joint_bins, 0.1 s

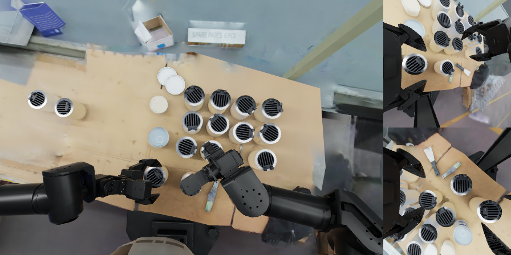R joints -64 -60 86 -139 24 44 86, 315 -180 147, 1 -1 -100, 82 58 0, 92. L joints -54 58 -74 -145 51 60 -15, 236 14 149, -3 -59 -81, -100 4 0, 92. Camera 341 -89 980, 11 0 -99, 4 -100 0

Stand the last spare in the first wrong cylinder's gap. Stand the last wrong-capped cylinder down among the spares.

128 142 142 119 148 151 138 255 128 136 126 128 122 121 123 255
